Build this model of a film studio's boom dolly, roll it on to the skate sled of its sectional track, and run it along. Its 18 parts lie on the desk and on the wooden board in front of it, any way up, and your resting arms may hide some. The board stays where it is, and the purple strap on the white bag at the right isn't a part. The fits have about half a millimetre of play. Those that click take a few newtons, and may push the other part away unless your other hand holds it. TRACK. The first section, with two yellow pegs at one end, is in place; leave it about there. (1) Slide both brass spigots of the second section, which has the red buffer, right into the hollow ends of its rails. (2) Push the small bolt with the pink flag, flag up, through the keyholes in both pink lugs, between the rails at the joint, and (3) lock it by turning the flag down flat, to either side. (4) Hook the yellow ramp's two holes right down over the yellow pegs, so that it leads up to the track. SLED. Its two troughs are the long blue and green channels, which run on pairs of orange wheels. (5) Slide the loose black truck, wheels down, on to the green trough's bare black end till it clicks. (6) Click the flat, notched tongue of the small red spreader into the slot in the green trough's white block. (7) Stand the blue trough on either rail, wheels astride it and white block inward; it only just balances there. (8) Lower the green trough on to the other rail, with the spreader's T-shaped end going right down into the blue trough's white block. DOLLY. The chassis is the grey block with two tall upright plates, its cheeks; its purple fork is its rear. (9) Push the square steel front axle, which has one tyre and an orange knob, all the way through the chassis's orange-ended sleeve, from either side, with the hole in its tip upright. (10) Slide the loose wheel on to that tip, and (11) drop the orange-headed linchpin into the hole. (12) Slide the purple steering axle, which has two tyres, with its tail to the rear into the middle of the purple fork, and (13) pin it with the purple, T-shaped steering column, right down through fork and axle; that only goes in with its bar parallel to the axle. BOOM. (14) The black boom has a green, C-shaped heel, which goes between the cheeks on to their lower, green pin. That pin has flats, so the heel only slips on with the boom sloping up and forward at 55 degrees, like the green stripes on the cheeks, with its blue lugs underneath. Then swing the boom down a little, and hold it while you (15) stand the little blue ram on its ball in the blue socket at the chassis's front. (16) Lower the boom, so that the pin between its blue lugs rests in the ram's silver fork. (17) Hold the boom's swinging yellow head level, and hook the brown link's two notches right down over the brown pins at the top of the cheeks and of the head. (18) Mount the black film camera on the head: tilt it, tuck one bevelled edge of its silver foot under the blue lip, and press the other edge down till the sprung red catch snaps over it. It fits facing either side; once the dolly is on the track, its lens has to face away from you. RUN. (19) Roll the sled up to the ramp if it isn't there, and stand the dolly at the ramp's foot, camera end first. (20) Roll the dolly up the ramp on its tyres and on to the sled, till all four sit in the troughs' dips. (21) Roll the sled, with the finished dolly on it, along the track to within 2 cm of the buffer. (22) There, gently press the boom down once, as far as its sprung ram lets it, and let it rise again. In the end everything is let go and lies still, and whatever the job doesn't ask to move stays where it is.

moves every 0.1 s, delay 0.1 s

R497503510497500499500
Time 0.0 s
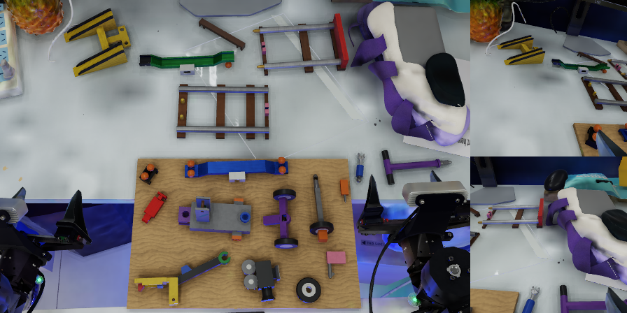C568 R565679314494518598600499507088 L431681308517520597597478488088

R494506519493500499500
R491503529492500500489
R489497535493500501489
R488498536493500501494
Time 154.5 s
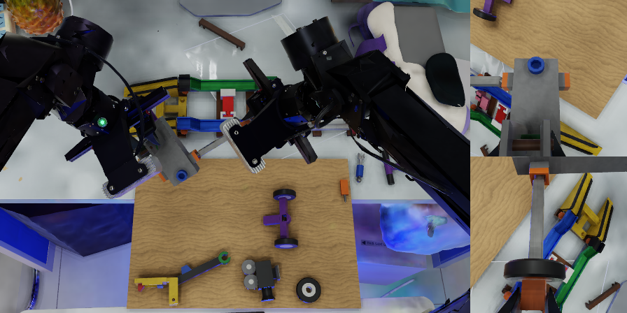C568 R505672330444582515445450566014 L472670320546589499417542463022

R498501499
hold
hold
hold
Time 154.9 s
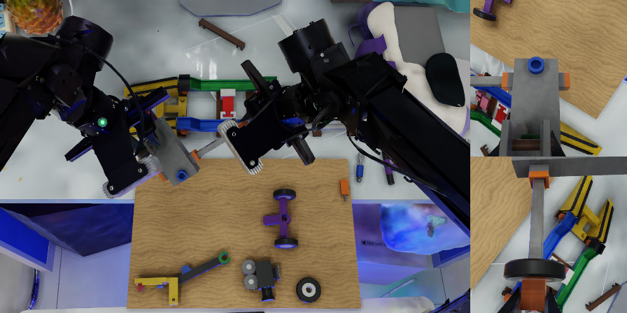C568 R504673330444582515445450566014 L472670320546589499417542463022

R498501499
R496502499
R493504498
R491505497
R490506496
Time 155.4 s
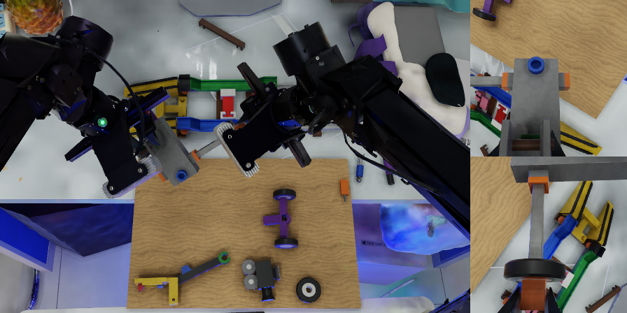C568 R503673329444582516445450566014 L472670320545589499417542463022

R489506496
R488507495 L502499500
R487507494 L504498500
R487506494 L506497501
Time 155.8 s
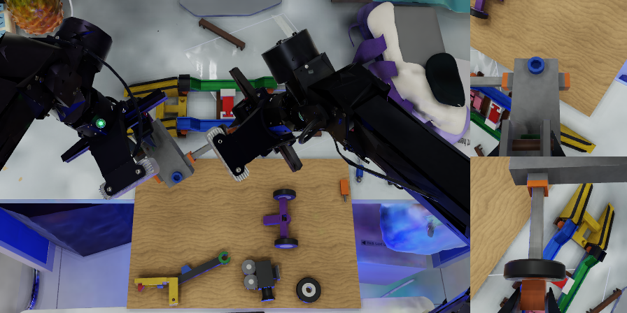C568 R500675329445582517445450567014 L470671320543590499416539463022

R487505493499497501490 L507496501501501496490
R489503493498497502514 L508495501501501496490
R489502493498497502500 L509495501500501495490
R490501493498497502500 L507495500500501496490
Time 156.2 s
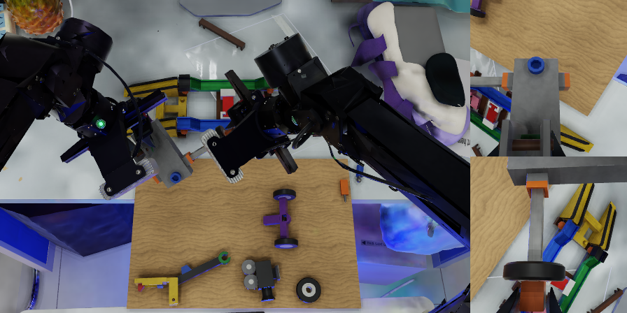C568 R499677328446582518445450567020 L471670320544590499416541464022

R495500496499498502491 L496502499
R496500497499498502489 L492505499500499504490
R496500497499498502493 L492504500500499504490
R497499498 L493504500500499504490
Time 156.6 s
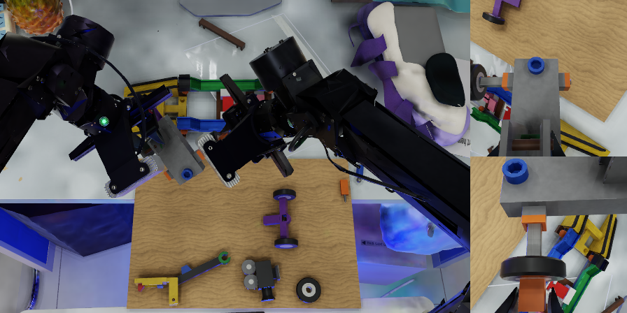C568 R497677327445582516445450566017 L473669320548587499418545464022

L494503500500499504490
L495503500500499503490
R502501501 L496502500
R500502500 L498501500
